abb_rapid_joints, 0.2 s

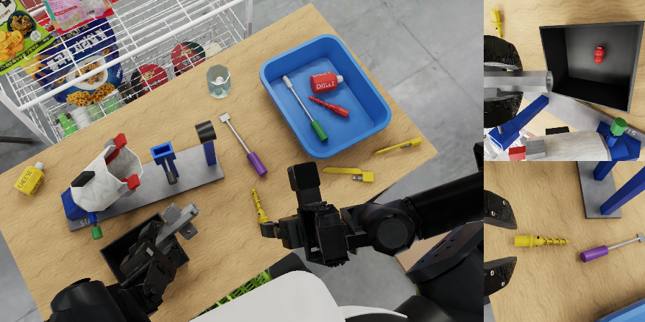R joints -12 -71 61 -145 -107 -10 -68, 271 -179 77, 40 8 -91, -31 -93 -21, 39. L joints -80 47 -95 -137 -110 -60 -30, 376 28 141, 48 -40 -78, 88 17 45, 28. Camera 137 6 1077, 28 -19 -94, -57 -82 0
T_ROB_R: MoveAbsJ [-12.1,-70.6,61.5,-145.2,-107.0,-9.8,-68.4], vmax, fine, tool0;
T_ROB_R: g_MoveTo 39.5;
T_ROB_L: MoveAbsJ [-79.6,47.1,-95.2,-137.3,-109.8,-60.0,-29.5], vmax, fine, tool0;
T_ROB_L: g_MoveTo 27.9;

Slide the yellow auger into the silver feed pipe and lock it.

T_ROB_R: MoveAbsJ [-11.4,-67.6,62.5,-143.1,-105.1,-10.1,-68.7], vmax, fine, tool0;
T_ROB_R: g_MoveTo 40.4;
T_ROB_L: g_MoveTo 0.0;
